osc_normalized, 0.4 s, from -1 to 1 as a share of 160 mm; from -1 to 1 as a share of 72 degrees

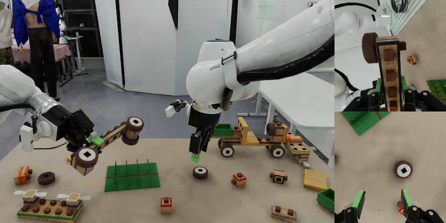R 556 -129 117, 7 11 -99, 88 -48 1, 61. L 466 156 191, -41 -83 -39, 23 32 -92, 32. Camera -138 -20 528, 93 -1 -36, -1 -100 0

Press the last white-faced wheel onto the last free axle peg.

[0.271, -0.074, -0.376, -0.080, 0.019, 0.423, -0.52, 0.001, -0.002, -0.003, 0.000, 0.000, 0.000, 1.00]
